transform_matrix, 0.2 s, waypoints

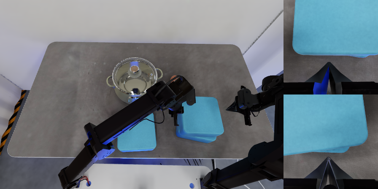R 308 -390 176, 7 39 -92, 99 -16 1, 0. L 303 -160 180, 15 -47 -87, -99 -2 -16, 0. Camera 50 11 795, 46 0 -89, 3 -100 2
right matrix: 0.146 0.987 0.070 0.308 0.905 -0.162 0.392 -0.390 0.399 0.006 -0.917 0.176; gripper: 0.000
left matrix: -0.060 -0.987 0.146 0.303 -0.883 -0.016 -0.468 -0.160 0.465 -0.157 -0.871 0.180; gripper: 0.000

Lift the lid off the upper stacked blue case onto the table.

right matrix: 0.155 0.986 0.057 0.306 0.899 -0.164 0.405 -0.388 0.409 -0.011 -0.912 0.175
left matrix: -0.060 -0.989 0.137 0.303 -0.890 -0.009 -0.457 -0.160 0.453 -0.149 -0.879 0.173
